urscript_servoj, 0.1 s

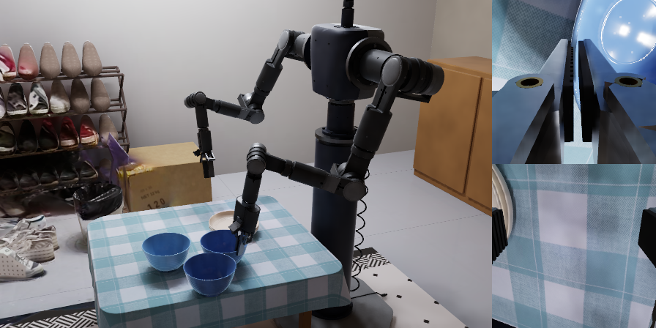R joints -75 65 86 -98 49 106 14, 437 -290 142, 1 37 -93, 0 -93 -37, 73. L joints -103 -99 110 -94 -8 99 -43, 492 233 85, 8 -25 -97, 33 -91 26, 3. Camera 997 1671 944, -33 -88 -34, -94 35 0
servoj([-1.3083, 1.1423, 1.4972, -1.7037, 0.8597, 1.8447, 0.2516]) # right
rq_move(6) # right
servoj([-1.7997, -1.7237, 1.9145, -1.6324, -0.1392, 1.7357, -0.7464]) # left
rq_move(246) # left

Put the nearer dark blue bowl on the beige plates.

rq_move(1) # right
servoj([-1.7967, -1.7391, 1.9360, -1.6794, -0.1227, 1.7830, -0.7722]) # left
rq_move(255) # left
